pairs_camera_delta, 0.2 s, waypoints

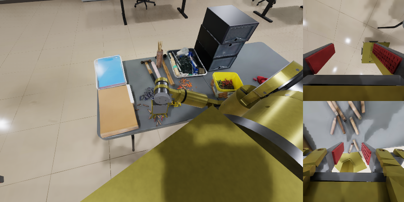R 45 123 872, 0 58 81, 100 -7 6, 44. L -596 318 476, 1 59 81, 82 -47 34, 83. Base. Head -35 54. Camera 824, 0 -58 -81

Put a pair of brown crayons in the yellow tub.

R: position x=+1 y=+8 z=+13 rotation rx=+0.5 ry=-1.3 rz=-1.1 grip=+1 | L: position x=+0 y=+0 z=+0 rotation rx=+0.0 ry=-0.1 rz=-0.1
